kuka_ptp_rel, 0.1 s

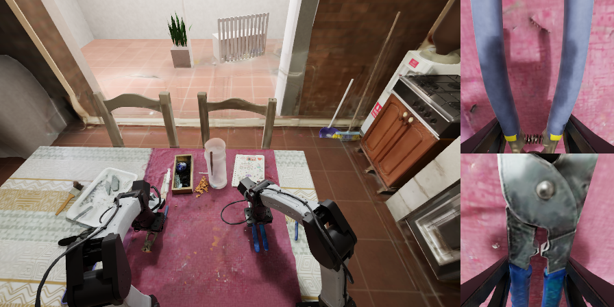R joints 33 114 83 -60 0 26, 304 -87 41, -2 -2 -100, 12 -99 2, 51. L joints 9 95 64 -55 0 18, 295 332 67, 6 2 -100, -15 -99 -3, 54. Camera -47 29 855, 68 -2 -73, -4 -100 -1

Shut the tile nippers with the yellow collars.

R: PTP_REL {A1 0.00, A2 0.17, A3 -0.46, A4 0.68, A5 -0.05, A6 0.02}
R: GRIP(10.0)
L: GRIP(13.5)
